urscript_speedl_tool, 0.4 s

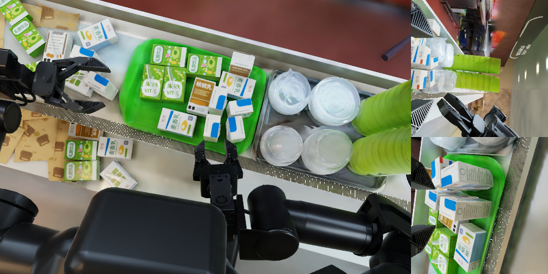R 27 845 88, -4 76 65, -100 0 -5, 49. L -228 782 219, 100 0 -9, -9 -7 -99, 81. Camera 1144, 0 99 13, 100 0 0

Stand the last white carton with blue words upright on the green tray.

speedl(in_tool([-0.007, -0.005, -0.019, -0.06, 0.02, -0.08]), a=5) # right
rq_move(135) # right
speedl(in_tool([0.000, 0.000, 0.000, 0.00, 0.00, 0.00]), a=5) # left
rq_move(55) # left
